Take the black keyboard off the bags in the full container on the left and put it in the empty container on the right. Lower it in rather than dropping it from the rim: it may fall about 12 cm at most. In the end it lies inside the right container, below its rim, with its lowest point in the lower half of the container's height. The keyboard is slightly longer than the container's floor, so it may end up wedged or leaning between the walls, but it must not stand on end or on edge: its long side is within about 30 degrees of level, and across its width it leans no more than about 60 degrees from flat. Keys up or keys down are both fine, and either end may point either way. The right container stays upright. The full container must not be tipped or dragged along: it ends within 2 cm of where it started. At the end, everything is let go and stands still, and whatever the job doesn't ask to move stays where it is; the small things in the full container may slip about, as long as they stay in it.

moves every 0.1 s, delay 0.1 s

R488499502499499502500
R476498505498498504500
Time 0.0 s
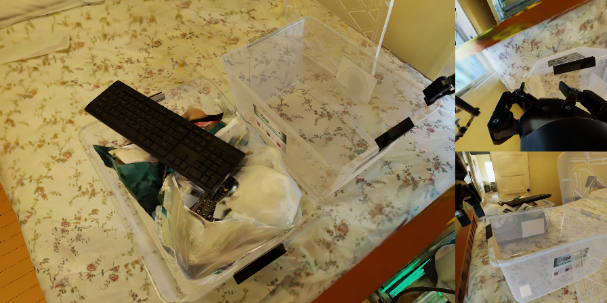C555 R622635385508594532405516474088e667570256

R455495509496497508500
R437492514494496510500
R422490518492495512500
R412489522491495514500
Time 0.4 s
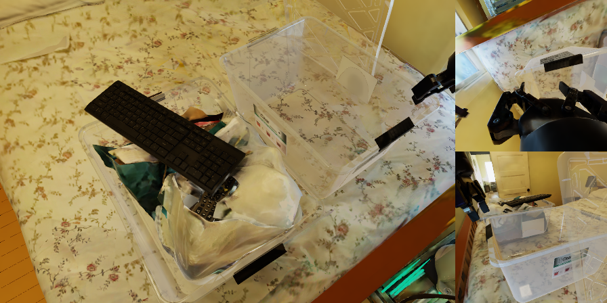C555 R609633386498596529405507469088e667565263

R407490524490494514500
R405490525490495514500
R405490526490495514500
R405490526490495515500
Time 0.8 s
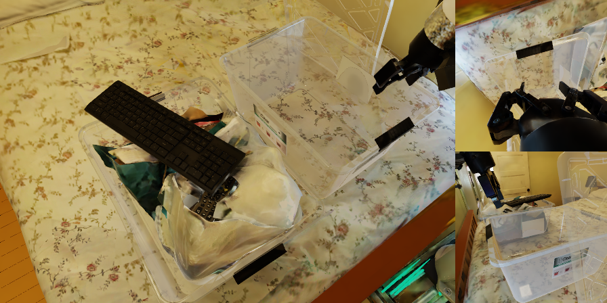C555 R584631391483597520408491463088e663556280

R405491526490494515500
R405492525490493515500
R406493526491492515500
R406495527491492515500
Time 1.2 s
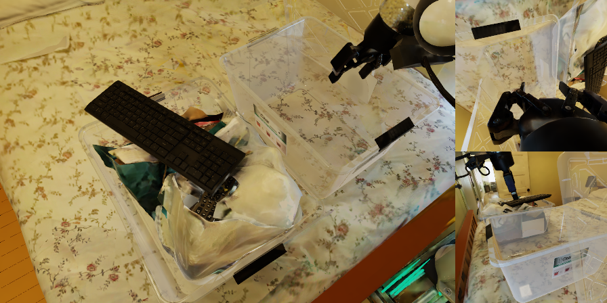C555 R558629395468594509412474460088e653551297

R406497528491492516500
R405499528491492516500
R405500528492492516500
R405501528492492516500
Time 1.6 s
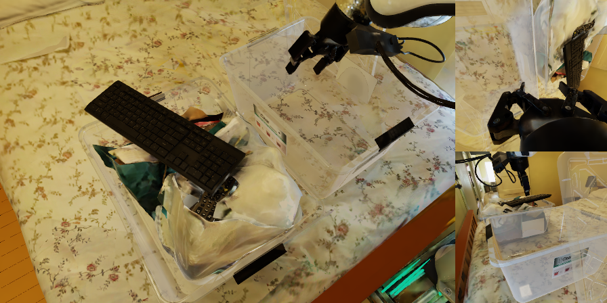C555 R533629400454589497420458458088e641551314

R404501528492492516500
R403501527493492516500
R402504524492492517500
R402506521492492518500
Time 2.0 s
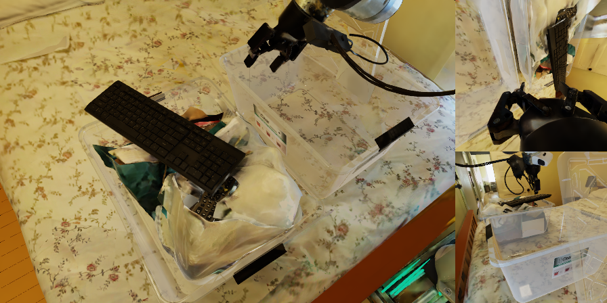C555 R507631405442581487430443457088e627557330

R405514513490491519500
R408521507490490521500
R421525501490491520500
R433526498491491519500
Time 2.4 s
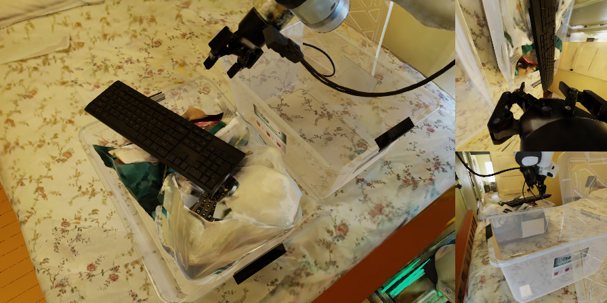C555 R482638405431568474445428459088e614568343

R447522498492493517500
R456516498494494516500
R470505501496496512500
R481497504498498508500
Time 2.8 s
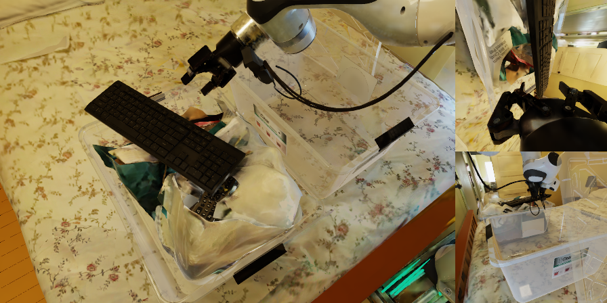C555 R470648402425556464457418462088e607578352

R489491505500499505500
R493487504500500504500
R495488503500499504500
R496490502500499503500
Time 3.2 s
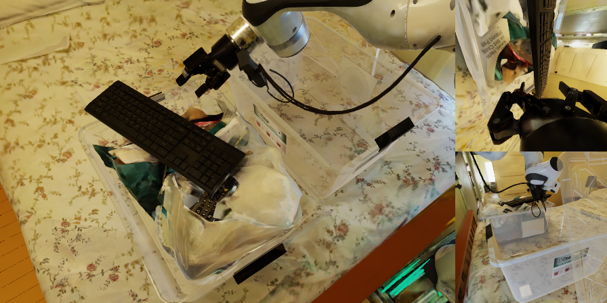C555 R468647403424554464459417462088e606581353

R498494502
R499497501
hold
hold
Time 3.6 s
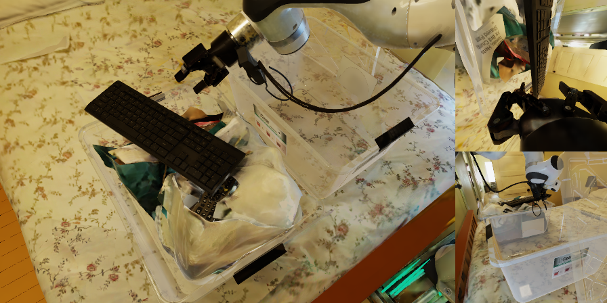C555 R467645404423553464461416461088e606581354

hold
hold
hold
hold
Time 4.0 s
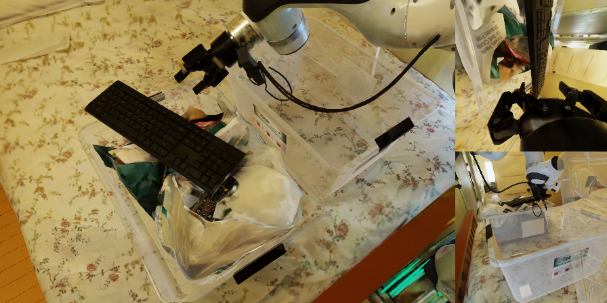C555 R467646403423552463461416462088e605582354

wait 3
R492509495
R484517490
R472527484
R463535482501501501500
R457534483
R456530485
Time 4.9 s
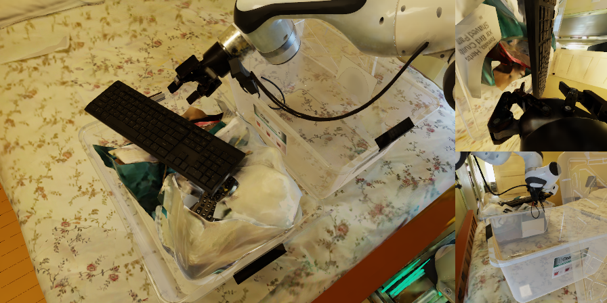C555 R460653397424552461462416462088e601586354

R459521489
R463514492502502501500
R468508495502502500500
R471505497502503500500
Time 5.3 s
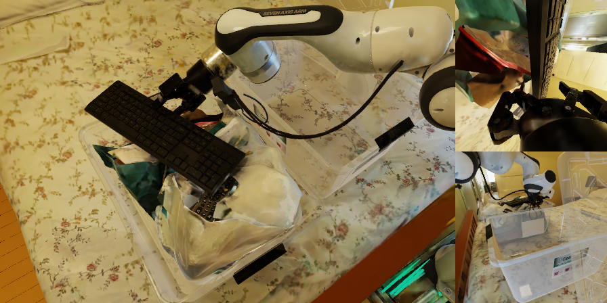C555 R450658391423550460464415461088e595593354

R479504500501503499460
R485504502501504498460
R491503505501504497460
R494502506502504497460
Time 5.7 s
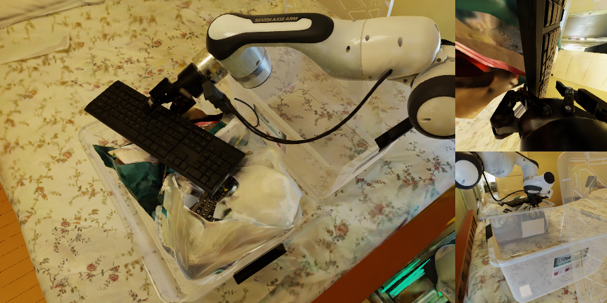C555 R446659390423550460465415461066e592597354

R495496506502503498460
R496492506502503498460
R497486506501503498460
R498482506501503498460
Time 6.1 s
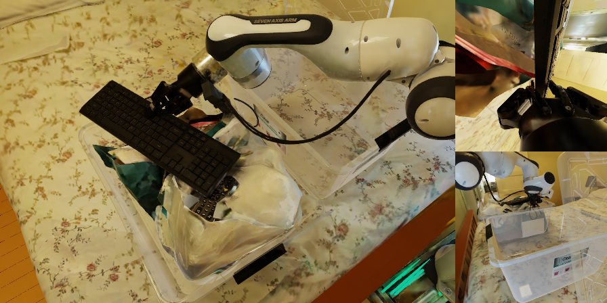C555 R446659391423550461465415461042e592597354

R499474506501503497460
R501469505501503497461
R504458506502503496464
R507449508502503495467
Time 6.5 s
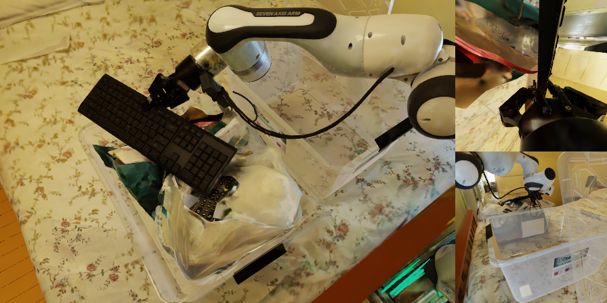C555 R444651392422548461466414461030e593596353

R512442515505503493470
R517438521507503491473
R521437524508502490474
R522438525509502490474
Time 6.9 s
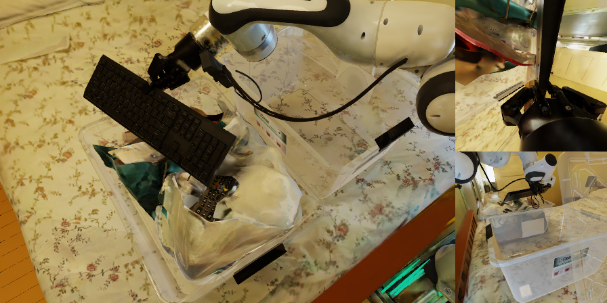C555 R448637397424555464462419456026e594592352

R516455517506502492490
R508471509503503495490
R502485502501503497490
R499492498500503497490
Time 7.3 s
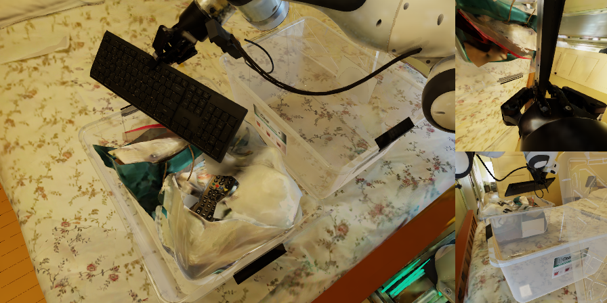C555 R452627402427560467459423451026e596590352

R499493498500503497490
R499492498500503497490
R499491499500503498490
R500491500
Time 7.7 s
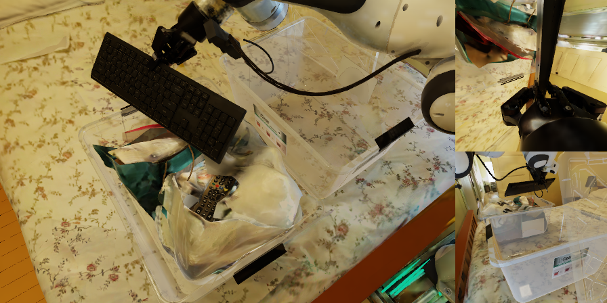C555 R452627401428562468456424452026e595590351

R501493501
R502496501
R502499501
hold
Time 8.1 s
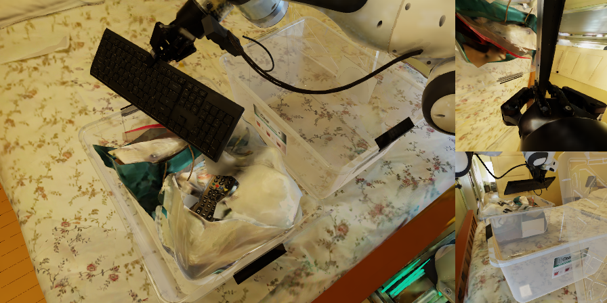C555 R452625402427562470455424452026e595589351

R501502499
R501502499
R501502499
R501502499
R501502499
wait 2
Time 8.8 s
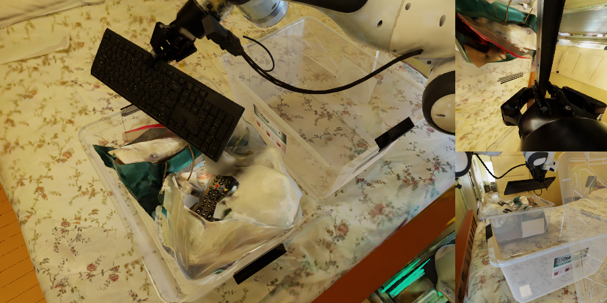C555 R452625402428562469455424453026e595589351

hold
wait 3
R511497502503501498490
R522495504506502495490
R541491508510504490490
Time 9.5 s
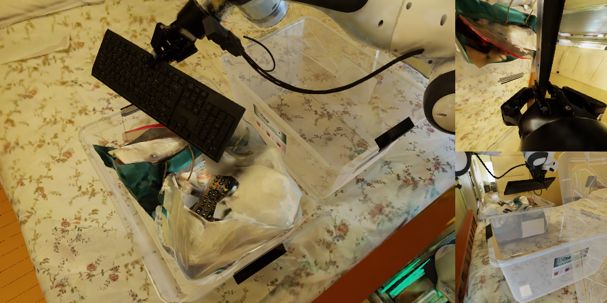C555 R454625402429564470454426451026e597586350

R555486511514506487490
R570483512517509483490
R580481512519510481490
R585482510520511480490
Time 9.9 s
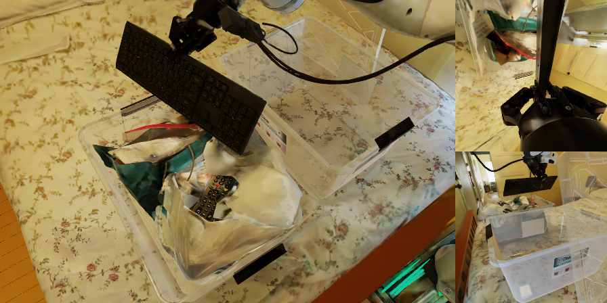C555 R470621407439577484441442443026e605574343

R586483509520511480490
R585484509520511480490
R584485509520511480490
R581486510520510480490
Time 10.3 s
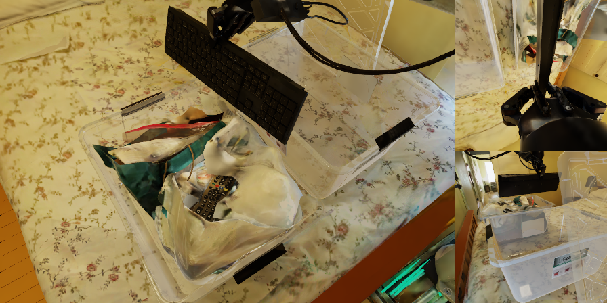C555 R496615411457590507426469441026e617561332

R579487510520509480490
R575493512520507479490
R571497515519505478490
R564504519518503478490
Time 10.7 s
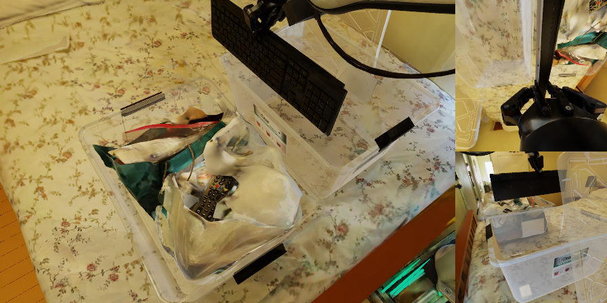C555 R519612415479593529417499444026e628555324

R558509523518502478490
R547511523516501479490
R539512521515500481490
R530510518513499483490
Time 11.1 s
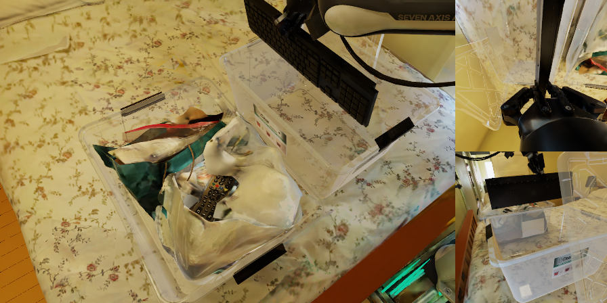C555 R537617421500590544419526448026e632553321

R526507516512499485490
R516502511508499490490
R507496507506499494490
R500492505504499497490
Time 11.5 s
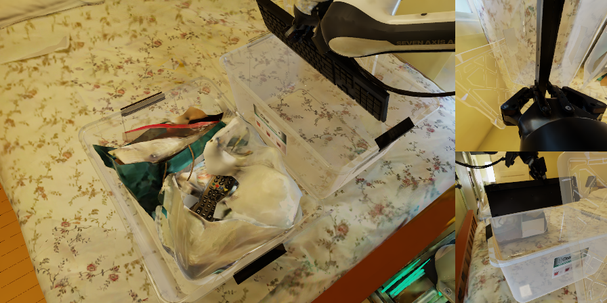C555 R544621424510586550423539450026e633553320

R497490504503499498490
R496490504503499499490
R496491504503499499490
R496493504
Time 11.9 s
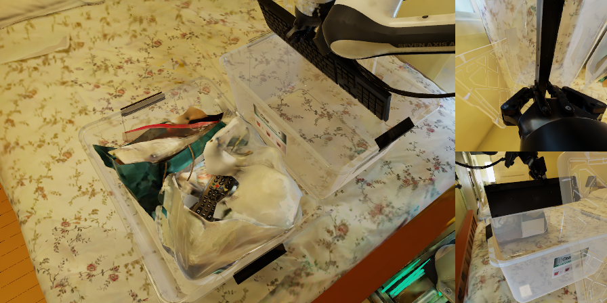C555 R544620425510585552423540450026e633553320

R496495504
R497496503
R497498503
R498499503
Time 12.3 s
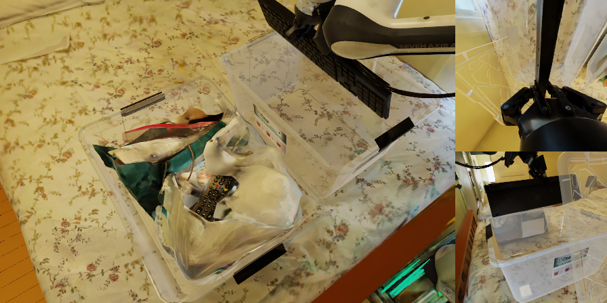C555 R544618425510584553424541450026e633552320

R498500503
R498501502
R498502502
R498502501
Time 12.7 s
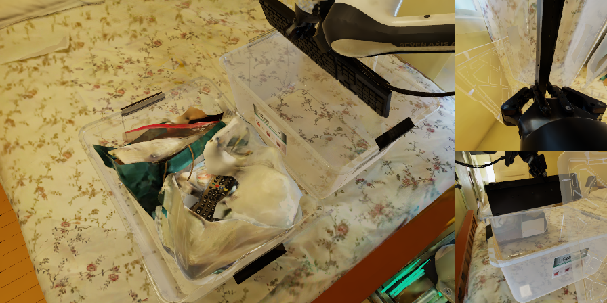C555 R544618425511584553423541450026e633553320

R498502501
hold
hold
hold
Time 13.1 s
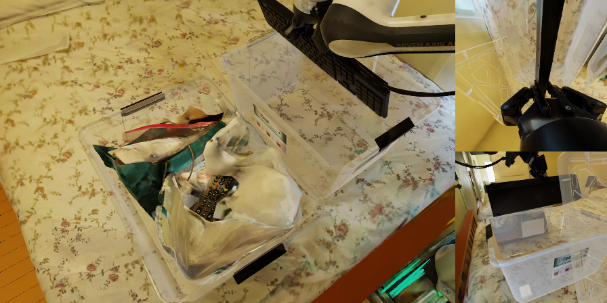C555 R543619426511584553424541450026e632553320

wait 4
R504512502501500498490
R508524505502500496490
R513541509504500493490
R516555511505499492490
R517563512505499493490
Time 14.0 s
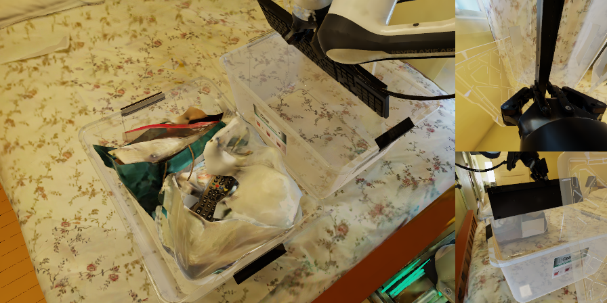C555 R546626428517581556427548452026e630554322

R517566513505498494490
R518567512505498495490
R518566511504498496490
R518566509504498497490
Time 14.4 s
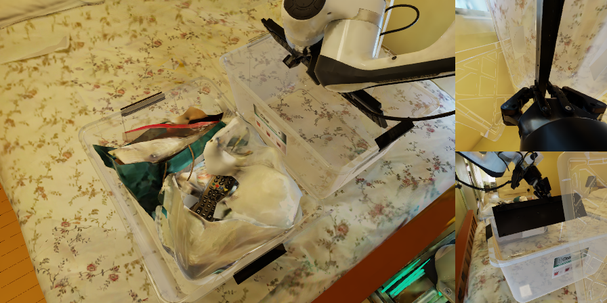C555 R551644432524576560431557455026e626556326

R519566507503499497490
R518565506503499497490
R518564505503499498490
R515558504502499499490
